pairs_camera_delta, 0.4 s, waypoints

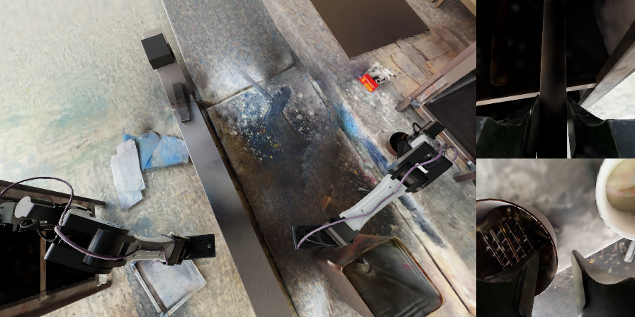R 755 -19 1048, 52 24 82, -20 97 -16, 37. L -680 209 758, -94 20 29, -10 -94 33, 28. Camera 1271, -1 -31 -95

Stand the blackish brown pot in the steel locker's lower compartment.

R: position x=+4 y=-2 z=+2 rotation rx=+0.9 ry=-0.1 rz=-0.7 grip=-1 | L: position x=-74 y=+13 z=+16 rotation rx=+0.7 ry=-2.1 rz=-4.7 grip=-28
